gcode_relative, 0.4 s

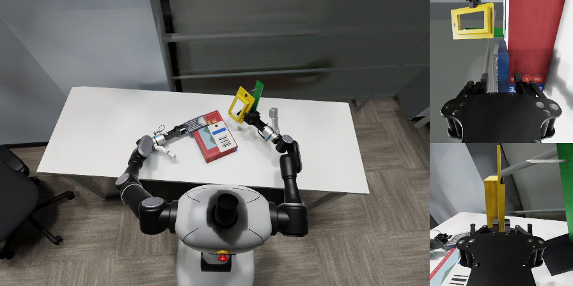R 588 -136 175, 72 69 -4, 63 -68 -38, 9. L 548 198 74, 49 -87 1, 0 0 -100, 36. Camera -146 41 1258, 46 -1 -89, 3 -100 2

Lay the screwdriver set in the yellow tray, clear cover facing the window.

T1 G91 G1 X-9.7 Y3.0 Z-9.1 A-22.6 B-19.3 C2.0 S0.0
T2 G91 G1 X0.5 Y-1.6 Z1.0 A0.1 B0.2 C0.4 S0.0
